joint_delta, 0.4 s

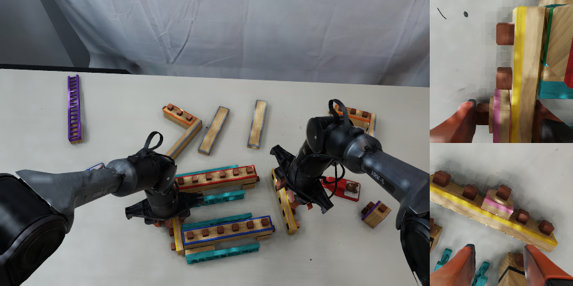R joints 19 108 -69 10 57 66, 316 -159 84, -3 12 -99, -80 -60 -4, 36. L joints -26 114 -61 -5 44 -44, 271 107 22, -2 -2 -100, 24 -97 1, 42. Camera -7 -9 758, 55 3 -83, 5 -100 0

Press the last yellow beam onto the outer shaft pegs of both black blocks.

R509644292530552726500 L500500500500500500458
